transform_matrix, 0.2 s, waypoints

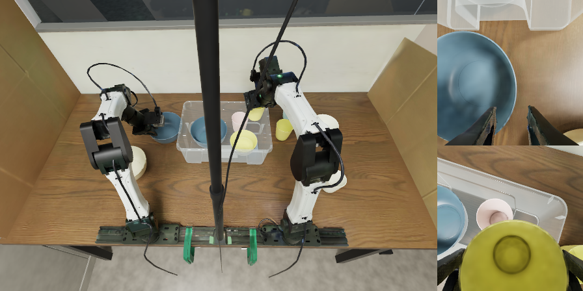R 455 -140 241, 52 18 -83, 30 -95 -1, 77. L 393 280 137, 16 -42 -90, -99 -4 -16, 29. Camera -190 -15 882, 56 3 -83, 2 -100 -2
right matrix: 0.796 0.305 0.522 0.455 0.248 -0.952 0.177 -0.140 0.552 -0.011 -0.834 0.241; gripper: 0.077
left matrix: -0.028 -0.987 0.158 0.393 -0.908 -0.041 -0.416 0.280 0.417 -0.155 -0.896 0.137; gripper: 0.029

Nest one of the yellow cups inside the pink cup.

right matrix: 0.794 0.310 0.523 0.482 0.254 -0.951 0.177 -0.108 0.552 -0.007 -0.834 0.234; gripper: 0.036
left matrix: -0.026 -0.987 0.158 0.393 -0.908 -0.043 -0.417 0.281 0.418 -0.155 -0.895 0.137
